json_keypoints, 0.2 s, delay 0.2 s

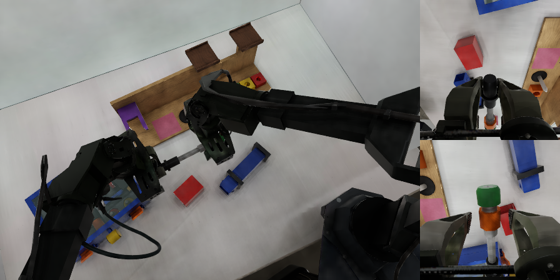R 344 -86 161, 0 2 -100, -100 8 0, 49. L 349 40 162, -1 -30 -95, 100 -4 0, 20. Camera 153 15 763, 31 -17 -94, -51 -86 -1
{"right": {"points": [343.6, -88.6, 280.7, 378.0, -89.2, 160.7, 309.4, -83.4, 160.8]}, "left": {"points": [350.2, 75.9, 276.2, 368.8, 39.2, 161.7, 329.2, 41.0, 161.6]}}

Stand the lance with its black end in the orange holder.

{"right": {"points": [343.6, -88.7, 280.7, 353.7, -87.1, 160.7, 333.7, -85.6, 160.8]}, "left": {"points": [350.3, 76.1, 276.2, 359.1, 39.9, 161.7, 339.1, 40.8, 161.7]}}
